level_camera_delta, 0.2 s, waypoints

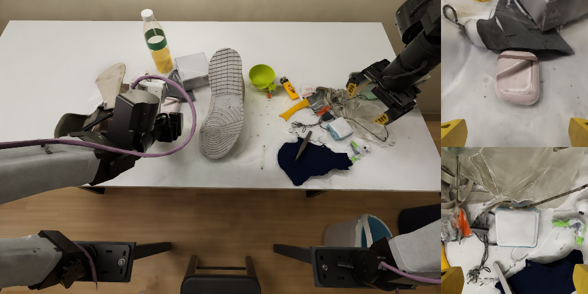R 346 427 287, 0 100 0, 51 0 -86, 72. L -158 484 295, 8 64 76, 99 0 -11, 69. Camera 542, -1 92 39, 100 1 0

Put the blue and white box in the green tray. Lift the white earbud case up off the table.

R499513502499505501499 L500497502502500499499
